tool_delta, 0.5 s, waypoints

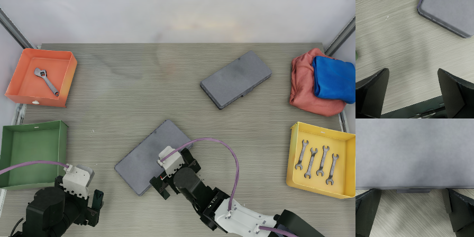R -29 842 153, -57 57 59, 72 -1 70, 92. L -251 759 63, 22 75 62, 94 -1 -33, 76. Camera 863, 0 93 37, 100 0 0

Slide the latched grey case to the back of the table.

R579499618479498513501 L533503488497511505500
